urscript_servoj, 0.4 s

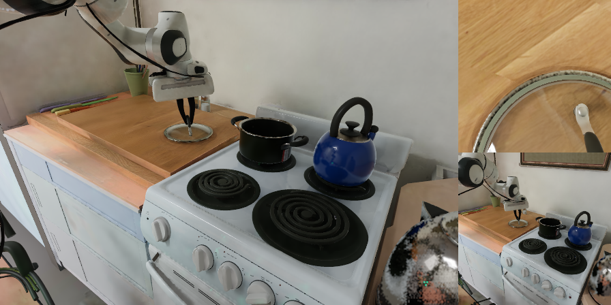R joints 4 29 10 -94 -8 129 13, 694 144 84, 11 -2 -99, 78 -62 10, 12. Camera 59 -474 439, 72 49 -48, 58 -81 4
servoj([0.0764, 0.5136, 0.1725, -1.6348, -0.1481, 2.2580, 0.2286])
rq_move(221)

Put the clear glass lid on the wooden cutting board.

servoj([0.0787, 0.5144, 0.1715, -1.6332, -0.1523, 2.2489, 0.2319])
rq_move(154)
